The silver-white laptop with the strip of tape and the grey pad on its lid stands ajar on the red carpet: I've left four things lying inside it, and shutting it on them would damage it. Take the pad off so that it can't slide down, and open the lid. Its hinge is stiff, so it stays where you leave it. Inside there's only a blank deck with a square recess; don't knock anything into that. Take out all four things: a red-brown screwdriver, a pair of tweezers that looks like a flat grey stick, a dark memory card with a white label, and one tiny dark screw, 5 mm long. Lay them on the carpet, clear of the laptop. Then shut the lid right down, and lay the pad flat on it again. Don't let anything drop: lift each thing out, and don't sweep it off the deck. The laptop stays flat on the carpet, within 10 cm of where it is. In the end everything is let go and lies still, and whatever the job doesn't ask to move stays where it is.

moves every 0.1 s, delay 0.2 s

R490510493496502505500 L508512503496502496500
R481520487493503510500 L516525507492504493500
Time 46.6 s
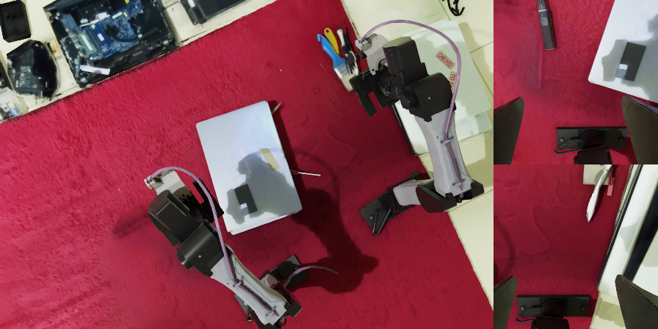C584 R575793323476590537583499556087 L463793251474589538584501555087

R464532476488506518495 L529544512485508487491
R452537466485508525495 L536557514481509484491
R446540458482509530493 L540564515478510482488
R444541455479511532500 L540564515478509482493
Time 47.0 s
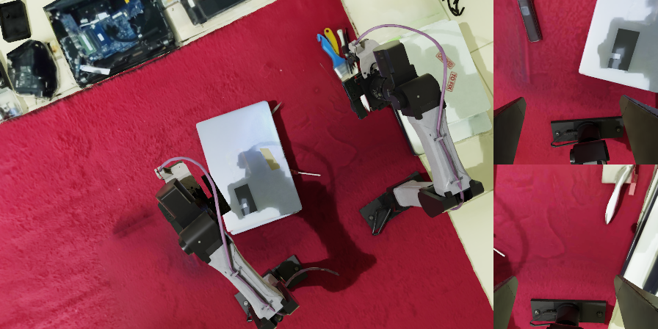C584 R569803321470590530584510553084 L470802254485594530588498548081

R443540454476511532494 L540563516478509482490
R443539453474511532500 L540563517479509482493
R444540454473510531494 L535560515483508484493
R446540454472510530500 L531556513487506486500
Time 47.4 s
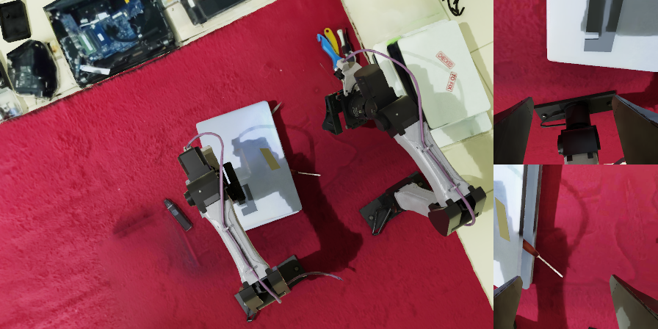C584 R552821310446581521580543542076 L484824259508600503593492537068

R454536466474508525500 L521544507493503491500
R462532478476506520500 L514535504496501494500
R471526492481504515500 L508524501499499496500
R478524497484502510500 L506518501499499497500
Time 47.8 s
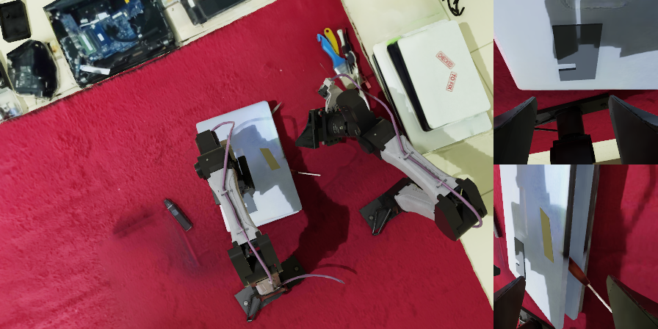C584 R534837302424563513564572527072 L492843262519597487594486531064

R485516499489501507500 L505511500499499497500
R488509500493500505500 L505506501
R493503497495499504500 L504503501
R496500497497498503500 L504503501
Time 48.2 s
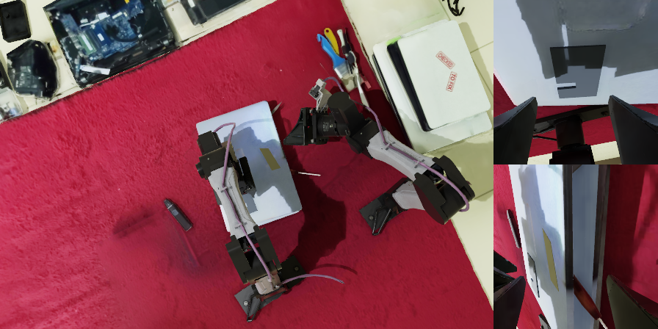C584 R527845303417556510556581515072 L492848262520597486594485532064

R497498496498498502500 L504503501
R498497497 L504503501
R498497498 L504502502
R498497498 L504502502
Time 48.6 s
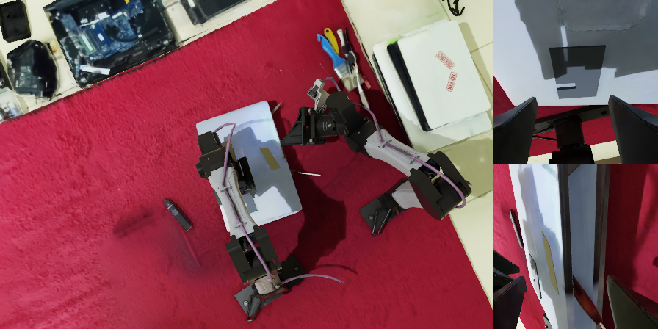C584 R526847303417555508555582513072 L493848262520597486594485532064

R498497498 L503502501
R498497498 L503502501
R498497498 L503502501
R498497498 L503502501
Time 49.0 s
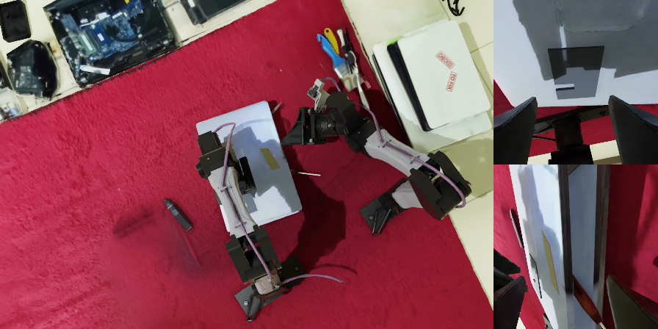C584 R526846303417555508555582513072 L493848262521597486593484532064

R498498499 L503502501
R498498500 L503502501
R498498500 L502501501
R499499500
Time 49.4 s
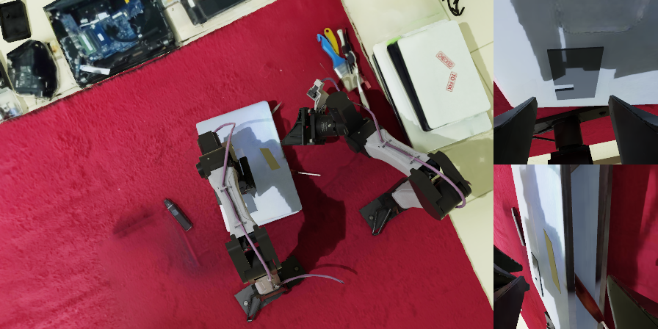C584 R526846302416554507555583512072 L493848262521597486593484532064

hold
hold
hold
hold
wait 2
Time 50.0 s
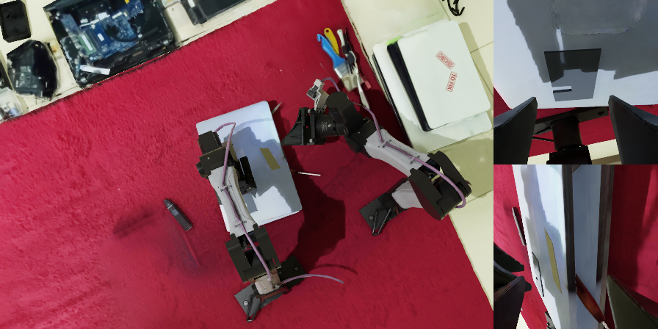C584 R526846302416554507554583513072 L493849262522597486593483533064

R490500497499500504500
R480500494498501507500
R475503488494501508500 L502508498
R474506486491502508500 L505515497
R477504489491503507500 L506518495
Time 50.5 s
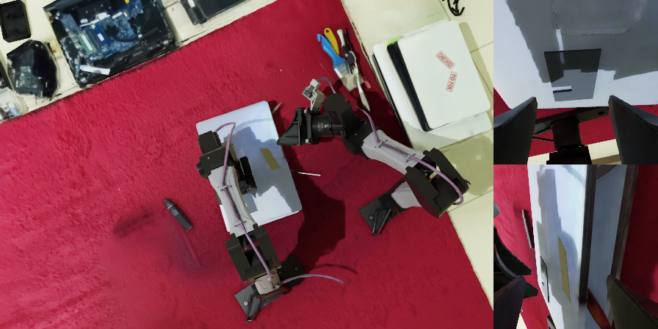C584 R521845302412547507547587516072 L493849262522597486593483532064

R481503492491503506500 L506515495
R485500495493503505500 L503509497
R487497497494503505500 L502505497
R492496497496502504500 L502505497
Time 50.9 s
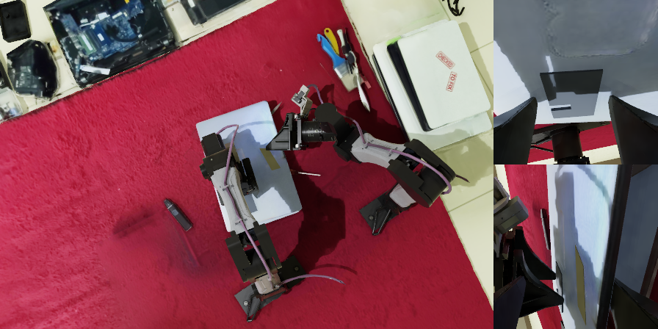C584 R513846298408538505538592511072 L495854262522597487593484532064

R495495498497501502500 L502505497
R496495499 L502505497
R496495499 L502505497
R496495499 L502505497
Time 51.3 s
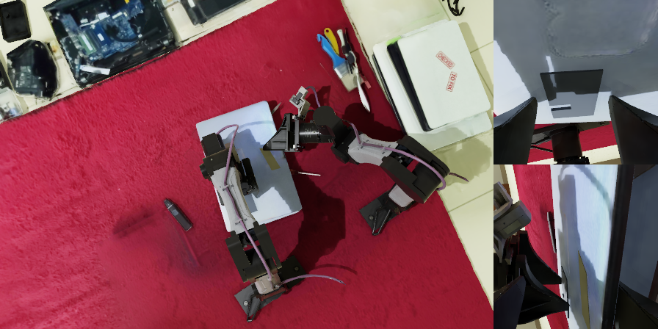C584 R511846298407536505536593508072 L495854262521597487593484532064

R496495499 L502505497
R496495499 L502505497
R496495498 L503505497
R497495499 L503505497
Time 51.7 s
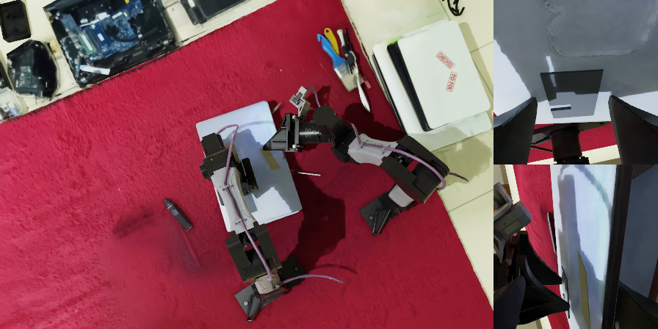C584 R511846298407536505536593507072 L495854262521597487593484533064

R497494499 L502505497
R497494499 L502505496
R497494499 L502505497
R497494499 L503505496
R497494499 L503506497498500502500
R497494499 L503508497497501504500
R497494499 L503508496498501503460
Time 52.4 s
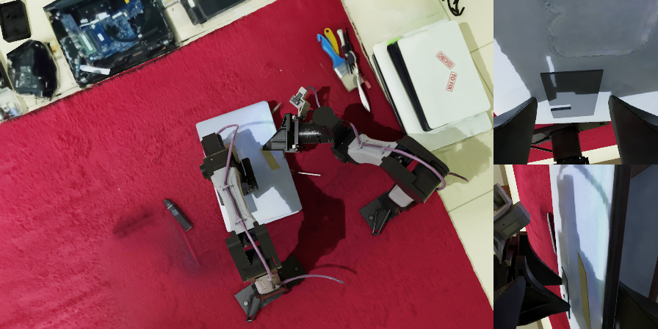C584 R511846298407536506536593506072 L495854262521597487593484533064

R498494499 L503507497498501501460
R498494500 L505506498499500499460
R498493500 L505506498499500499460
R498493500 L505506498499500499460
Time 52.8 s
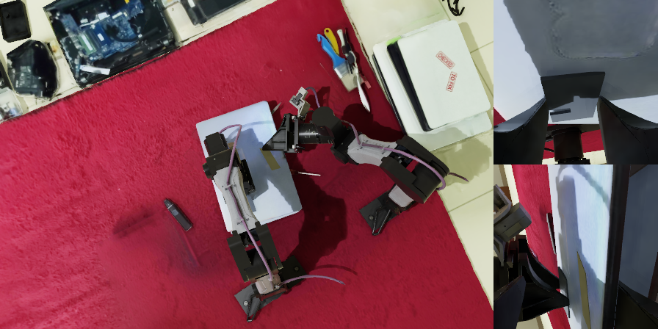C584 R511847298407537506537593506072 L494854262517598485594489532042

R498493500 L505506498499500499460
R498493500 L505506498
R498493500 L505506498
R498493500 L504491498
R498493500 L504477498
R498493500 L506459497500503499490
R498494500 L504445501504505501490
R498494500 L517448490509520502490
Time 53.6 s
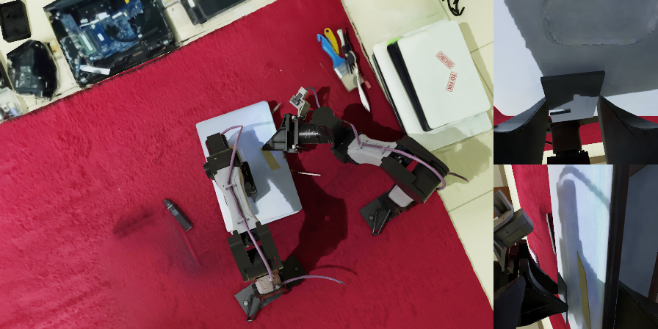C584 R511847298407537506537593506072 L496852259519596480594488533042

R498494500 L532455475512535501490
R498494500 L543468463511548501490
R498494500 L545481456508554501490
R498494500 L540492464506556502490
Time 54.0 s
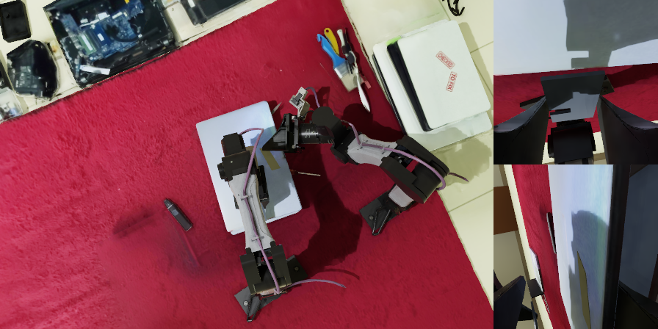C584 R511847298407537506537593506072 L505838254516597481598486511042

R498494500 L536497472505556504490
R498495500 L532501480506556505490
R498495501 L531504485507555505490
R499496501 L530504489508554505490
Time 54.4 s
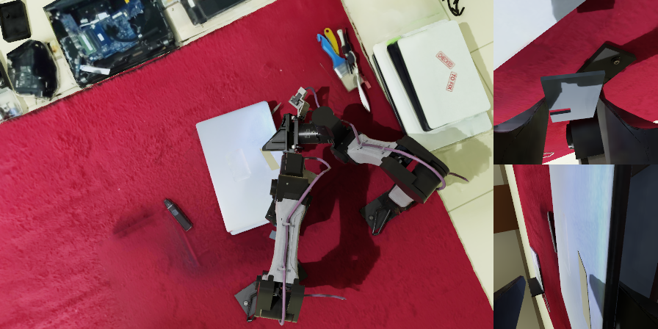C584 R511846298407536505537593506072 L523836241504598479586486452042

R499496501 L530504490508554505490
R499496501 L530504491508554504490
R499496501 L530503493508554504490
R499496502 L525516496508548504490
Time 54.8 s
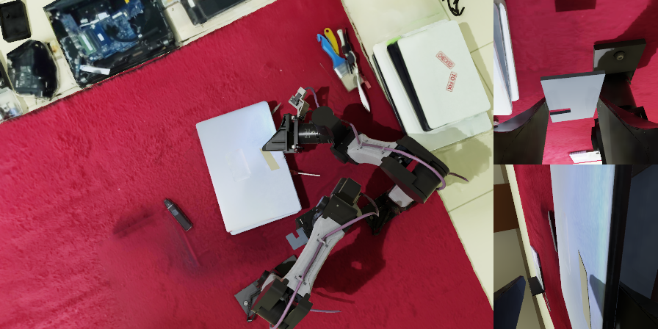C584 R511846297407536505536593506072 L537840235490598485543491410042

R499496502 L521530499507541504490
R499496502 L507542501504526505490
R499496502 L498547504503514505490
R499497502 L492539505502507504490
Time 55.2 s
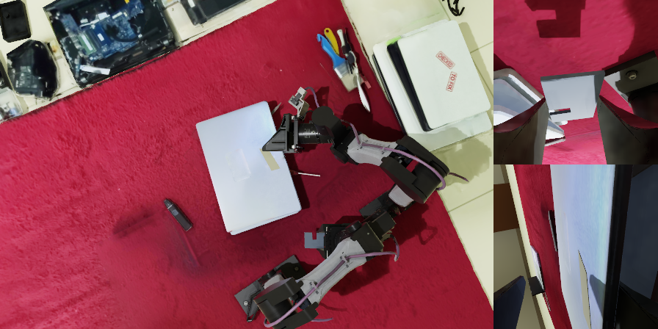C584 R511846297407536504536593506072 L548848231487599498494497400042

R499497502 L492531504502504504490
R499497502 L494520504502503503490
R499497502 L495514504502503502490
R499497502 L495506505502502502490
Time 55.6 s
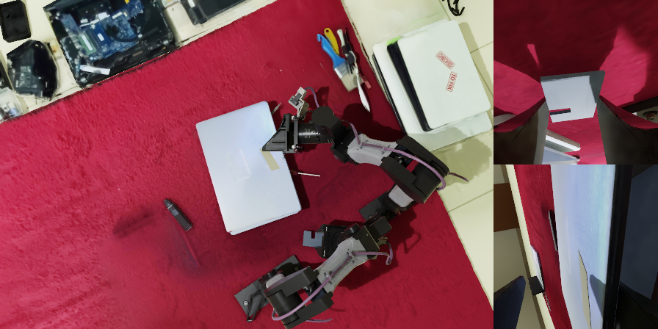C584 R511846297407536504536593506072 L548863231485599499487497401042

R499497502 L496501505503502502490
R499497502 L496500505502502502490
R499497502 L496500504502502502490
R499497502 L496500504502502502490
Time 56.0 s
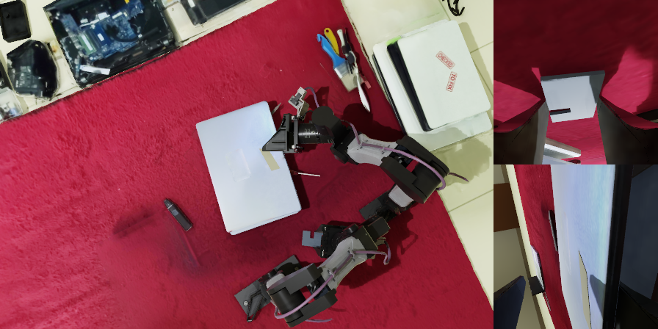C584 R511846297407536504536593506072 L548865231484599499487497401042

R499498502 L496500504502502502490
R499498502 L496500504502502502490
L496500504502502502490
R500499502 L496500504502502502490
L497500503
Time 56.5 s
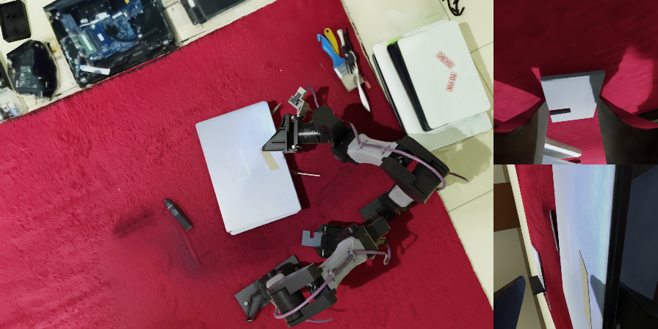C584 R511846297407536504536593506072 L548865231484599500487498401042

R500499502 L497500502
hold
R500499502
hold
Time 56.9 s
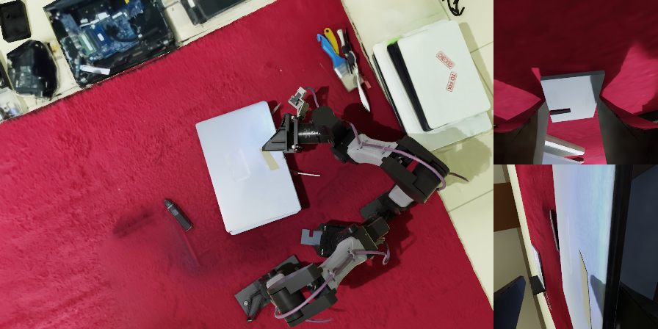C584 R511846297407535504536593506072 L547866232483599502486499401042

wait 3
R497490501502501498500 L500500500499500500514
R495481501503502496500 L500499500500500500508
R493472500504502496500 L500500499500500500525
R492470500505501495500 L501500500500500499516
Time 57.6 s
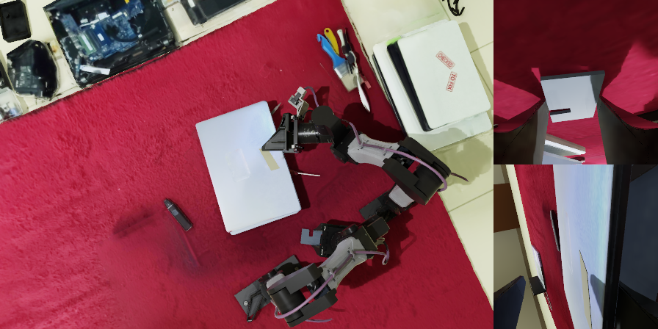C584 R510844297407537504537593505072 L547866232482598502485499401047

R492475500505501494505 L501484500500500499512
R492477501505501494505 L503469500
R493482501505501494500 L500453513503507498489
R493485501505501495500 L504443529508513495488
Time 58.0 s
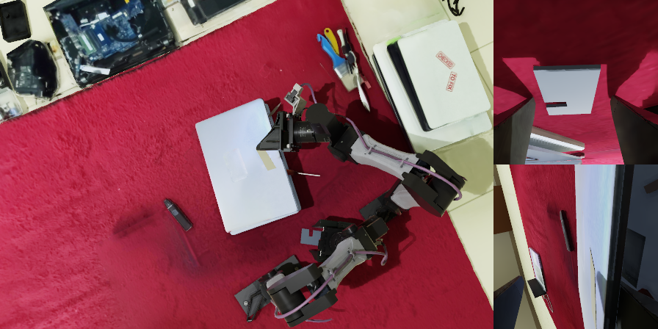C584 R507833296409542506542590507076 L544864231478598500485497401068

R493485501505501495500 L490458549511527499460
R492484501504501496500 L475477565514539503466
R491482501504500496504 L468496565514543507464
R490480501504500497500 L465506556512542512482
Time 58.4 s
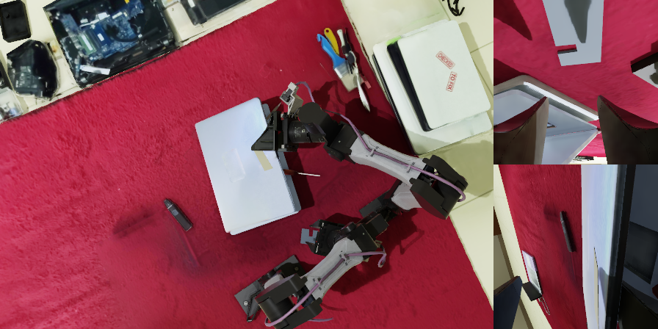C584 R505828296412548507548587509078 L541853238479597507470500404034

R489480500504500497500 L477514534507531511491
R489482500504500497500 L488518518503520509500
R489483501504500496500 L496514508501511505500
R488484500503500496500 L497513504500504503500
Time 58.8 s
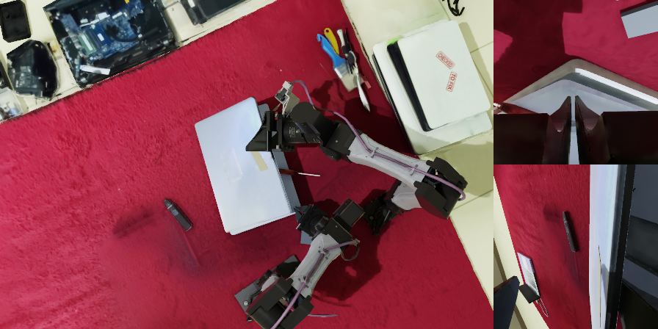C584 R502822295415552508552585510083 L533858253479594526439508421003

R486486500503500496504 L498513498
R484490500502500495500 L499512494496500499500
R477489497502500493500 L500512491494500498500
R470487494503500491500 L501512490494500497500
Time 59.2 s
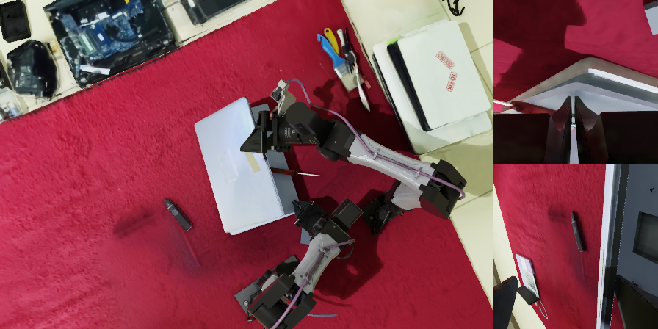C584 R499814294416554510554583513086 L532859257475591534434510426002

R461484490503499492500 L501512490494499497500
R455483487502500494500 L501512490494499497500
R450490485501500497500 L501512490493499496500
R447497484 L501512490493499496500
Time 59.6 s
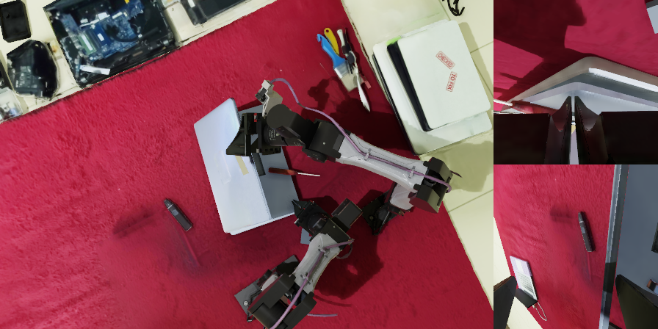C584 R490805291420559511560579516087 L531859258475590534433509426002

R445507483497502498500 L502512490493499496500
R443515482496502498500 L502512490493499496500
R444527481495502498500 L501512490493499496500
R445543483496502495500 L502512490493499496500
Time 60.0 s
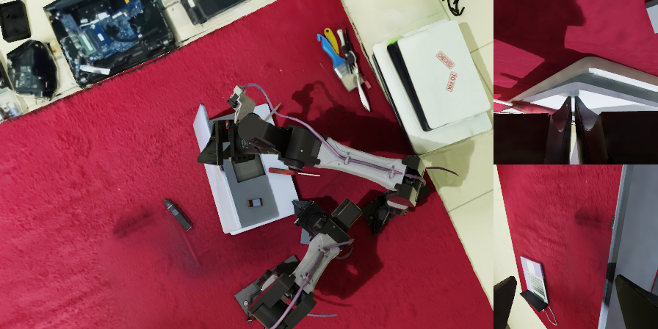C584 R472793284416553511554582519087 L531859258475590534433509426002

R455562493497504490500 L501512490493499496500
R461568501498505488500 L502512490493499496500
R472563505500505488500 L502512490493499496500
R478556507501504489500 L501512490493499496500
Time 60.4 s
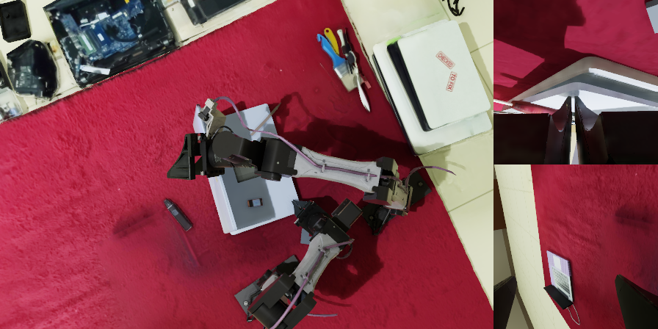C584 R456789275411545506545588516087 L531859258475590534433509426002

R498549510502504488500 L501512490493499496500
R513545513502504487500 L501512490493499496500
R529541516502504487500 L502512490494499496500
R540531518502504488500 L502512490493499496500
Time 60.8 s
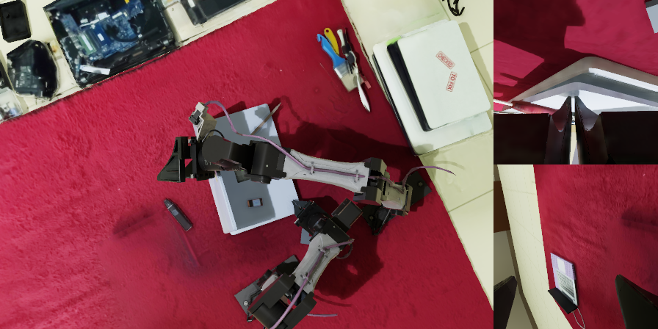C584 R451791274411544506545588514087 L531859258475590534433509426002

R538524517502503490500 L501512490493499496500
R532525519502503490500 L502512490493499496500
R522537518502502488500 L502512490493499496500
R516548516502502486500 L502512490493498496500
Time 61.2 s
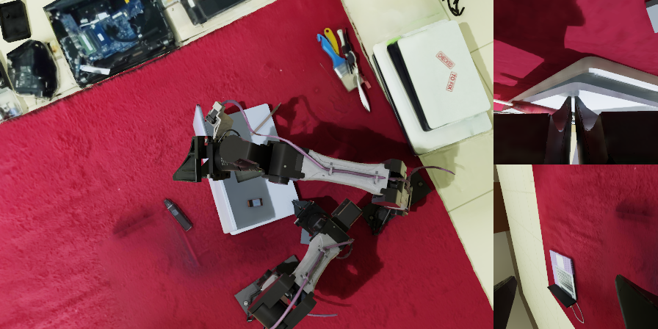C584 R462786274410544507544589513087 L531859258475590535433509426002

R510554515502502485500 L502512490493499496500
R507554514502502485500 L502512490493499496500
R505551514502502486500 L502512490493499496500
R505550514502502486500 L502512490493498496500
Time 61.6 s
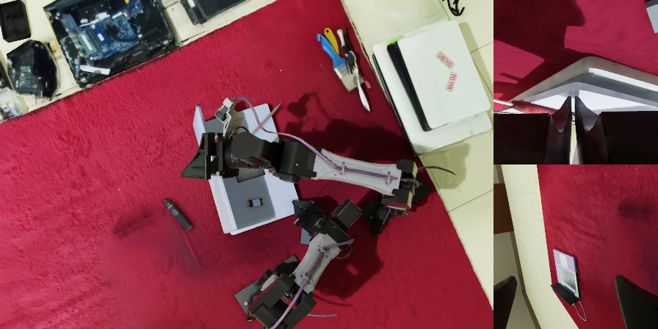C584 R466783275410543507544589513087 L531859258475590535433509427002

R505550514502502486500 L502512490493499496500
R505550514502502486500 L502512490493499496500
R505550514502502486500 L502512490493499496500
R505550514502502486500 L502512490493498496500
R503543512502501488500 L502512490493498496500
R500531508502501492500 L502512490493498496500
R498522504501500495500 L502512490493499496500
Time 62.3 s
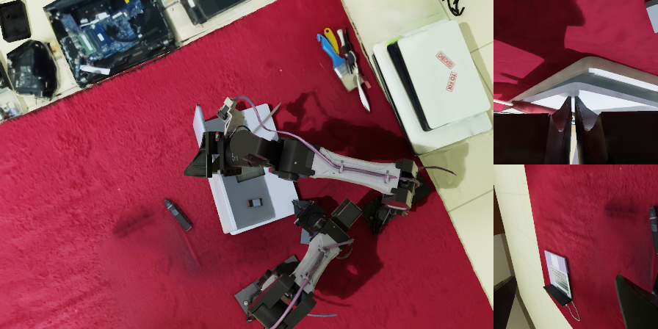C584 R468789277413549508549586513087 L531859258475590534433509427002

R497520503501500495500 L502512490493499496500
R497518503500501496500 L502512490493498496500
R497517503500501496500 L502512490493499496500
R497518503500501496500 L502512490493499496500
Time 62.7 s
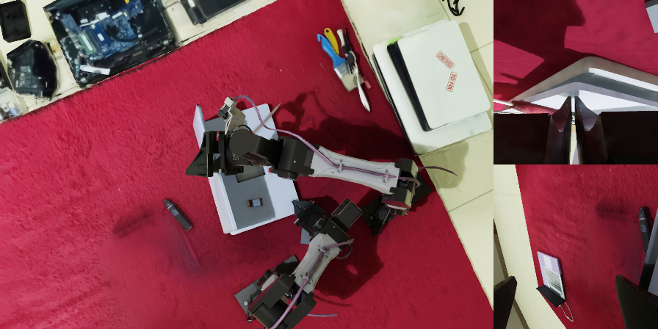C584 R468791277414550508551585514087 L531859258475590535433509427002

R497518503500501496500 L502512490493499496500
R497518503500501496500 L502512490493499496500
R497517503500501496500 L502512490493498496500
R497517503500501496500 L502512490493498496500
R497516503500501496500 L502512490493499496500
R497515503500501496500 L502512490493499496500
R496515503500501497500 L502512490493498496500
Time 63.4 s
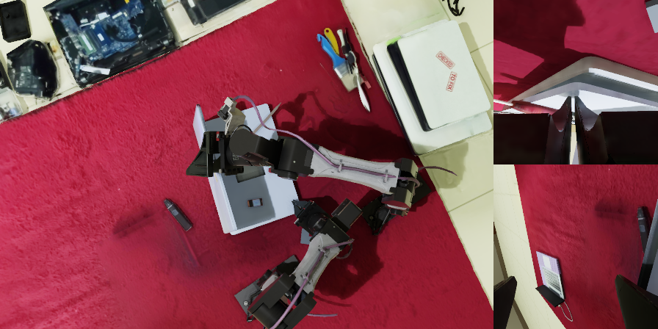C584 R468792277414551508552584514087 L531859258475590535433509427002

R496515503500501497500 L502512490493498496500
R496515503500501496500 L502512490493499496500
R496515503500501497500 L502512490493499496500
R496515503500501497500 L502512490493499496500
R496515503500501497500 L502512490493499496500
R496514503500501497500 L502512490493498496500
R496514503500501497500 L502512490493499496500
R496514503500501497500 L502512490493499496500
R496514503500501497500 L502512490493499496500
R496514503500501497500 L502512490493498496500
R497513503 L502512490493498496500
R498509503 L502512490493499496500
R499504502 L502512490493499496500
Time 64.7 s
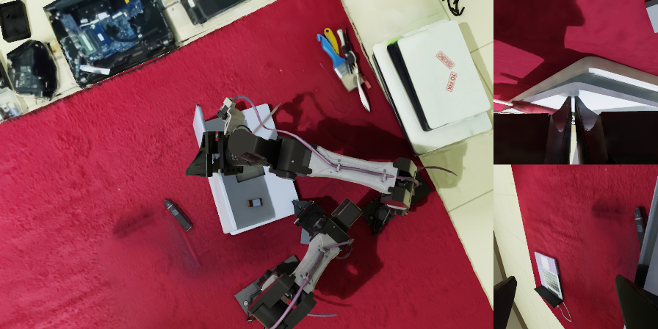C584 R468794278415552508553584514087 L531859258475590535433509427002

R499502501 L502512490493498496500
R500501502 L502512490493498496500
R500501502 L502512490493499496500
R500501501 L502512490493499496500
R500501501 L502512490493498496500
R510499505501500500480 L502512490493499496500
R521497508501501500480 L502512490493499496500
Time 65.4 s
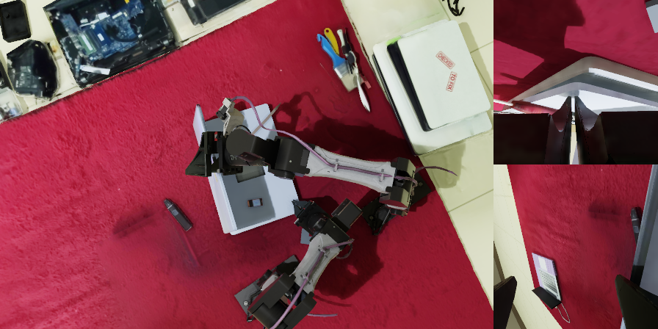C584 R468795278416553508554583514087 L531859258475590535433509427002

R532491510500501501467 L502512490493499496500
R540483511501501501478 L502512490493499496500
R541489511501501503465 L502512490493498496500
R540494506502500505477 L502512490493499496500
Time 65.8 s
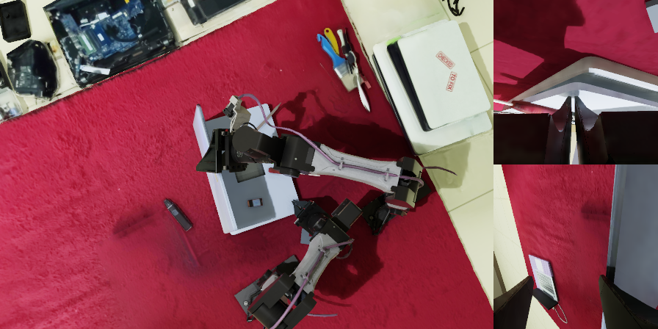C584 R473798281417555510556582512052 L531859258475590535433509427002

R535509503502501507474 L502512490493498496500
R529521501502502508486 L502512490493498496500
R516533497500502507489 L502512490493499496500
R505539494499501506500 L502512490493499496500
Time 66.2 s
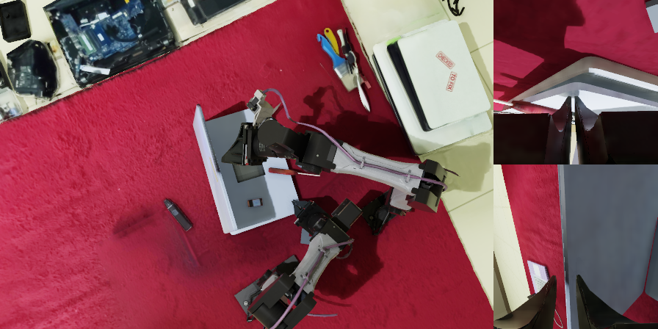C584 R484802285415551515553584512013 L531859258475590535433509427002

R494533492498500505495 L502512490493499496500
R488527490497500504500 L502512490493498496500
R482516490497500503500 L502512490493499496500
R481511487496500501500 L502512490493499496500
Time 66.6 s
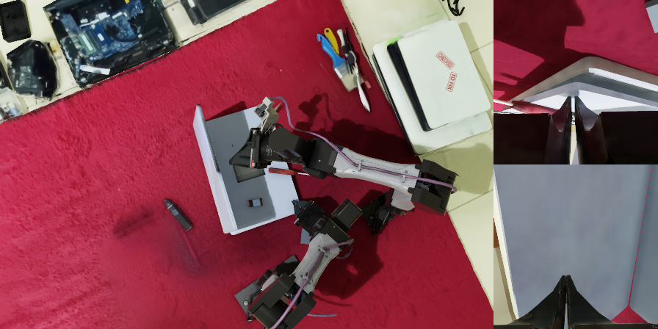C584 R485814285412544517547587513000 L531859258475590535433509427002

R481502486497500502500 L502512490493498496500
R478492488498500504500 L502512490493498496500
R476485489499500505500 L502512490493499496500
R473480490499500506500 L502512490493499496500
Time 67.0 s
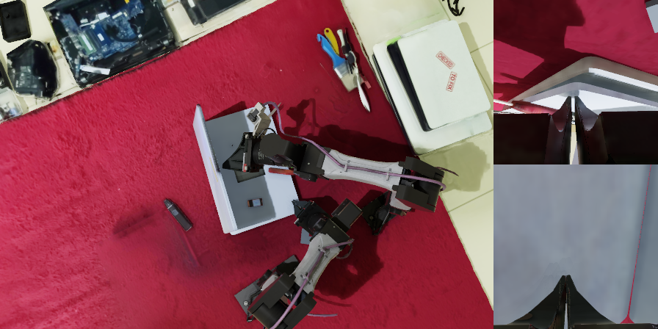C584 R481821283412546515547587511000 L531859258475590535433509427002

R475479490499501506500 L502512490493498496500
R477480491499501506500 L502512490493498496500
R480477489499500506500 L502512490493499496500
R483475488498499507500 L502512490493499496500
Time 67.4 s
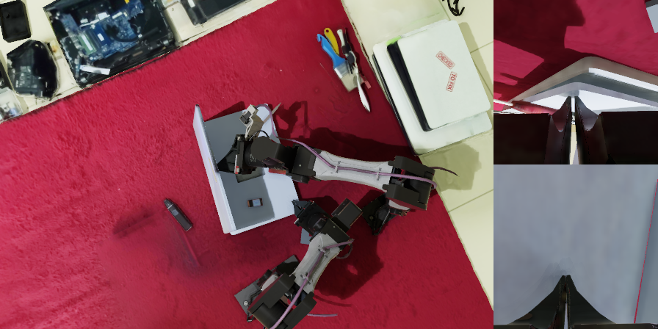C584 R476823283413546517548587511000 L531859258475590535433509427002

R486475488498498507500 L502512490493499496500
R487475489498498507500 L502512490493498496500
R487475489498498507500 L502512490493498496500
R487475489498498507500 L502512490493499496500
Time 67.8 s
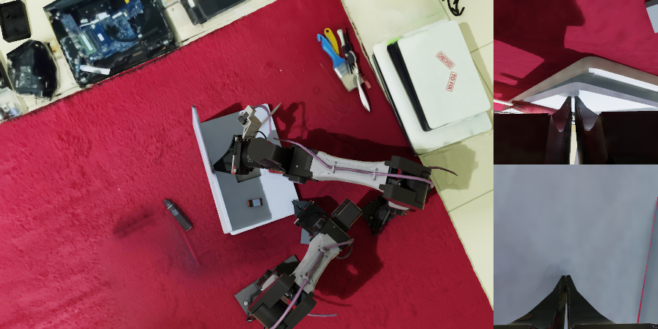C584 R475823283413546517548587511000 L531859258475590535433509427002

R487475489498498507500 L502512490493499496500
R487475488498498507500 L502512490493498496500
R489476489498498506500 L502512490493498496500
R492479491499498506500 L502512490493499496500
R494482492499498505500 L502512490493499496500
R495484492499498504500 L502512490493498496500
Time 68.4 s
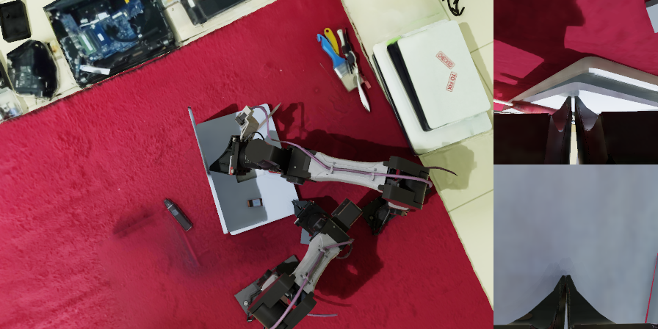C584 R473821282412545518547588510000 L531859258475590535433509427002

R495485492499498504500 L502512490493498496500
R495484492499498504500 L502512490493499496500
R495485492499498504500 L502512490493499496500
R496485492499498504500 L502512490493498496500
R496485492499498504500 L502512490493498496500
R496485492499498504500 L502512490493499496500
R496485492499498504500 L502512490493499496500
R496486492499498504500 L502512490493498496500
R496487493499498504500 L502512490493498496500
R497490494499498503500 L502512490493498496500
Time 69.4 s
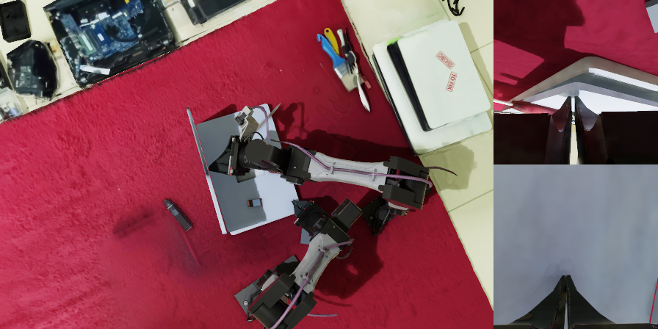C584 R472820282412544518546588510000 L531859258475590535433509427002

R498491495500498503500 L502512490493499496500
R499492496500498502500 L502512490493499496500
R499493496 L502512490493498496500
R499493496 L502512489493499496500
